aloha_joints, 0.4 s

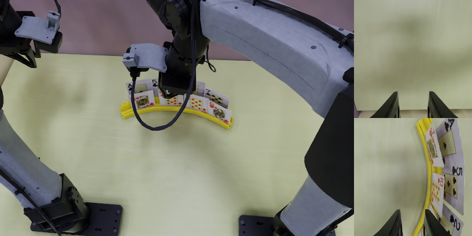R joints 40 101 90 -67 -15 -52, 260 39 162, 0 32 -95, 100 5 1, 23. L joints 22 108 104 -87 0 111, 321 358 178, -1 0 -100, -100 -1 1, 28. Camera -39 -24 611, 46 7 -89, 8 -100 -4
[0.376, 1.882, 1.817, -1.522, -0.002, 1.934, 0.29, 0.690, 1.764, 1.564, -1.161, -0.254, -0.909, 0.23]

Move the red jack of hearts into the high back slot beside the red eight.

[0.376, 1.882, 1.817, -1.522, -0.002, 1.934, 0.28, 0.875, 2.288, 2.359, -1.616, -0.003, -0.980, 0.15]
